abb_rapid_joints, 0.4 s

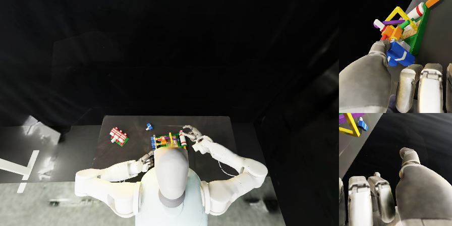R joints 70 -64 2 113 -30 -27 -17, 475 -102 221, 28 91 -29, -75 40 53, 66, tips -46 -57 206, -42 -134 205, -18 -76 102, 2 -77 94, 20 -85 82. L joints 56 -66 -14 111 25 -17 9, 359 116 69, 51 -86 3, 4 -1 -100, 58, tips -54 67 199, -54 137 199, -20 77 100, 0 79 94, 18 86 83. Camera -91 25 1366, 54 -2 -84, -2 -100 1
T_ROB_R: MoveAbsJ [70.0,-63.8,2.3,112.7,-30.1,-27.2,-17.3], vmax, fine, tool0;
T_ROB_R: g_MoveTo 66.3;
T_ROB_R: Set_thumb [-46.0,-56.5,205.9];
T_ROB_R: Set_index [-41.8,-133.5,205.2];
T_ROB_R: Set_middle [-17.6,-75.6,101.6];
T_ROB_R: Set_ring [2.5,-77.4,93.8];
T_ROB_R: Set_little [20.0,-85.0,82.0];
T_ROB_L: MoveAbsJ [56.1,-65.6,-13.7,111.5,24.7,-16.5,9.1], vmax, fine, tool0;
T_ROB_L: g_MoveTo 58.4;
T_ROB_L: Set_thumb [-54.0,67.0,198.7];
T_ROB_L: Set_index [-53.6,136.7,199.4];
T_ROB_L: Set_middle [-20.4,77.3,100.2];
T_ROB_L: Set_ring [-0.4,79.2,94.0];
T_ROB_L: Set_little [17.9,85.9,82.7];

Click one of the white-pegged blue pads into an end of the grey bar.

T_ROB_R: g_MoveTo 67.8;
T_ROB_R: Set_thumb [-46.0,-56.9,205.9];
T_ROB_R: Set_index [-41.5,-132.8,205.2];
T_ROB_R: Set_ring [2.4,-77.5,93.7];
T_ROB_L: MoveAbsJ [56.8,-64.9,-13.2,109.9,25.2,-16.1,7.8], vmax, fine, tool0;
T_ROB_L: g_MoveTo 14.7;
T_ROB_L: Set_middle [-20.5,77.4,100.0];
T_ROB_L: Set_ring [-0.5,79.2,93.9];
T_ROB_L: Set_little [17.8,86.0,82.6];
